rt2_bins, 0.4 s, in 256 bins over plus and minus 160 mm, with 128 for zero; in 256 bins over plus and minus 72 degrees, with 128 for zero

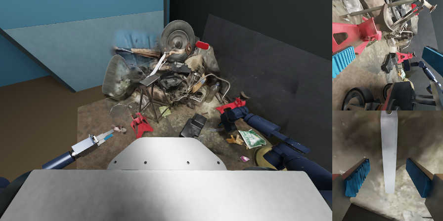R 494 -517 46, 0 0 -100, -100 -6 0, 51. L 335 340 332, 71 -63 -33, -3 -49 87, 91. Base. Camera 154 2 883, 54 0 -84, 1 -100 0

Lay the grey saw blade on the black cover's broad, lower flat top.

0 127 129 107 128 127 128 134 128 128 128 128 128 128 1 128 128 128
